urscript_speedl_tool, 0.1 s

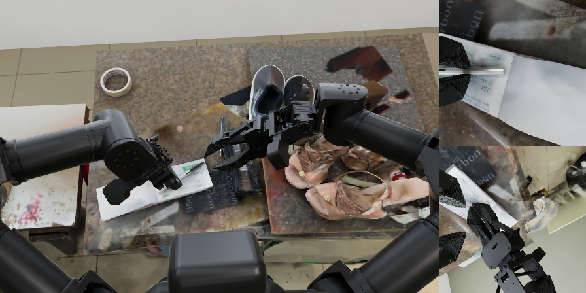R -14 835 322, -82 53 -21, -56 -67 48, 36. L -117 962 310, 19 97 13, -57 0 82, 7. Camera 990, 1 92 40, 100 -1 0

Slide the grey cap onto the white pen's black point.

speedl(in_tool([0.000, 0.000, 0.000, 0.00, 0.00, 0.00]), a=5) # right
rq_move(158) # right
speedl(in_tool([0.000, 0.000, 0.000, 0.00, 0.00, 0.00]), a=5) # left
rq_move(203) # left
